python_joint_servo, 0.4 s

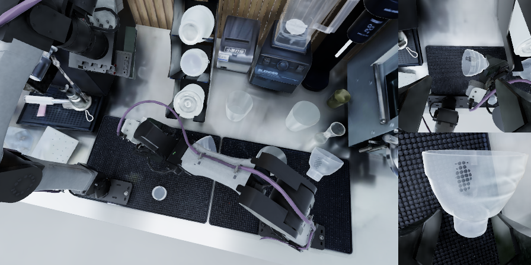R joints 71 121 78 -3 6 -14, 193 172 35, 33 62 -71, 94 -21 25, 68. L joints -14 85 106 -85 -6 -13, 277 249 300, 45 -1 -89, 0 -100 1, 87. Camera 17 -15 740, 31 7 -95, 21 -98 0
right.servo_j([1.241, 2.104, 1.358, -0.052, 0.109, -0.248])
right.gripper.move(0.068)
left.servo_j([-0.247, 1.492, 1.855, -1.475, -0.102, -0.230])
left.gripper.move(0.087)

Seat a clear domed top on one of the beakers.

right.servo_j([1.232, 2.108, 1.361, -0.049, 0.096, -0.242])
